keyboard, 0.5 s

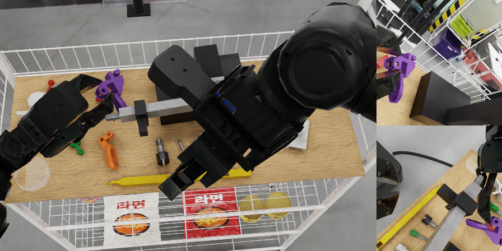R -24 640 209, -42 91 -3, 58 30 75, 11. L -155 679 392, 39 53 75, 64 42 -64, 22. Camera 774, 0 90 43, 100 0 0

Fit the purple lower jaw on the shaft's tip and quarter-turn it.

R> x1 L> a26 r28 s29 i9 e2 j19 x22
